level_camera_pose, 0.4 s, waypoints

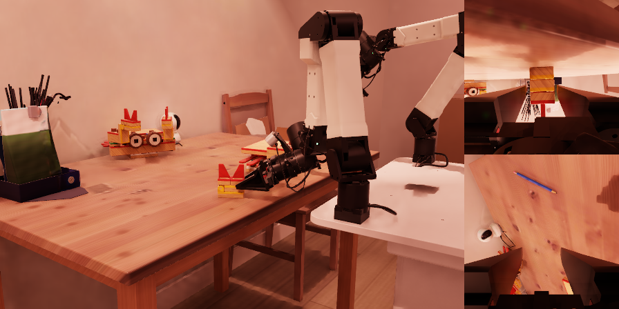R 350 117 1543, -62 71 33, 43 66 -62, 46. L 24 302 1061, -91 39 12, -14 -4 -99, 44. Camera 334, 0 21 98, 100 0 0
R588529636438571533543566438046 L506575515409539512486496401044

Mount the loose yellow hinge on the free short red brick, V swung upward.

R588529636438571532543566438046 L505572515407535510489500401045
